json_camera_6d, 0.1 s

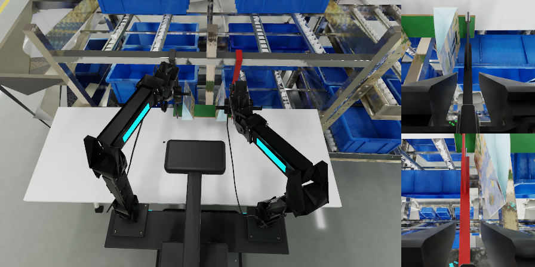R 142 -129 893, 3 -47 88, -100 -3 2, 29. L -120 -149 897, 3 -7 100, -100 -2 3, 29. Camera 1004, -1 -46 -89
{"right": {"position": [0.142, -0.129, 0.893], "rotation": [-0.011, 0.882, 0.472, -0.999, -0.025, 0.024], "gripper": 0.029}, "left": {"position": [-0.120, -0.149, 0.897], "rotation": [-0.016, 0.997, 0.073, -0.999, -0.018, 0.030], "gripper": 0.029}}

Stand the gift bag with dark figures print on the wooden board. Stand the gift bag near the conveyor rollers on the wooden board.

{"done": true}
